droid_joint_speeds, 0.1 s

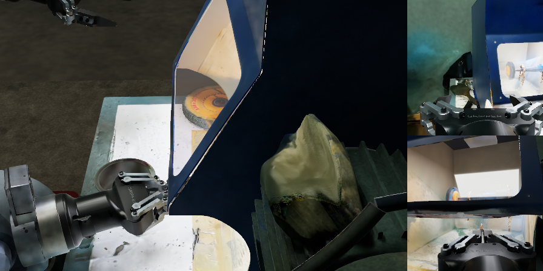R joints -77 65 -5 89 9 33 19, 431 -85 101, 95 30 5, 30 -95 0, 6. L joints 123 -80 -35 -134 -8 -7 3, 305 212 220, 96 -13 -24, -14 -99 -1, 103. Camera 413 -590 546, 2 81 -59, 100 -3 0

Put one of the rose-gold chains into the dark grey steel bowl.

[-0.19, -0.09, 0.01, 0.09, -0.01, 0.06, 0.03, 1.00, 0.00, 0.00, 0.00, 0.00, 0.00, 0.00, 0.00, 0.00]
